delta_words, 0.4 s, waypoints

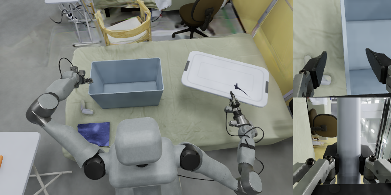R 578 1141 615, -8 0 100, 0 -100 0, 22. L -476 1186 746, 5 90 43, 99 -8 6, 58. Camera 1530, -2 89 46, 100 2 0

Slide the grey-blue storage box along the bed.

R left 1 tipaway 0 close 22 L right 2 down 39 away 18 tipaway 0 close 1
